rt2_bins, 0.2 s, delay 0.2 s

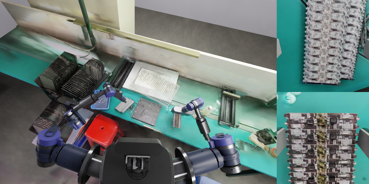R 439 -357 69, 27 2 -96, -17 -98 -7, 76. L 555 160 88, 16 -27 -95, -56 -82 14, 90. Camera -119 6 1272, 54 0 -84, 3 -100 2

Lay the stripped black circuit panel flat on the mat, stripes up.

0 128 128 122 129 127 128 78 128 128 128 128 128 128 0
